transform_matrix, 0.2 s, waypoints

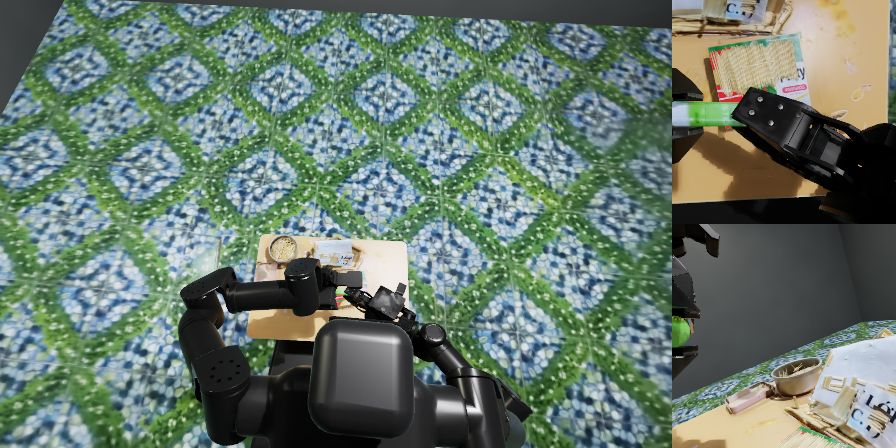R 304 -7 194, 46 87 -17, -34 -1 -94, 18. L 305 48 202, 0 -26 -96, -100 0 0, 18. Camera 75 46 1335, 39 0 -92, 5 -100 2
right matrix: 0.819 -0.339 0.462 0.304 -0.493 -0.005 0.870 -0.007 -0.292 -0.941 -0.172 0.194; gripper: 0.018
left matrix: -0.002 -1.000 0.002 0.305 -0.964 0.002 -0.265 0.048 0.265 -0.003 -0.964 0.202; gripper: 0.018

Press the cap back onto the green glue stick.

right matrix: 0.819 -0.341 0.463 0.303 -0.494 -0.007 0.869 -0.009 -0.293 -0.940 -0.174 0.193; gripper: 0.000
left matrix: 0.003 -1.000 0.004 0.305 -0.966 -0.004 -0.260 0.052 0.260 -0.003 -0.966 0.202; gripper: 0.000
